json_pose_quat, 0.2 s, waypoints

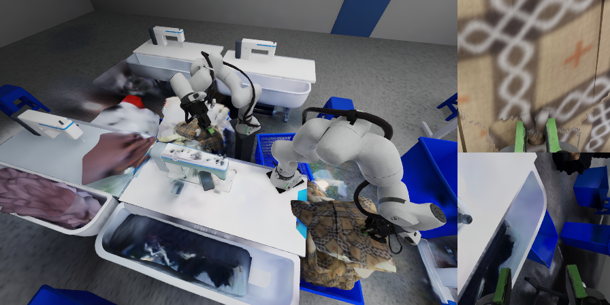R 397 38 431, -21 82 -53, -12 52 84, 50. L -172 753 122, 10 -7 -99, 50 87 -1, 19. Camera 562 629 1078, -25 -54 -80, -91 42 0
{"right": {"position": [0.397, 0.038, 0.431], "rotation": [0.064, 0.106, -0.870, -0.478], "gripper": 0.050}, "left": {"position": [-0.172, 0.753, 0.122], "rotation": [0.058, 0.258, 0.964, -0.021], "gripper": 0.019}}

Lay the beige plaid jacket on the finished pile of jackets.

{"right": {"rotation": [0.064, 0.106, -0.869, -0.479]}, "left": {"gripper": 0.005}}
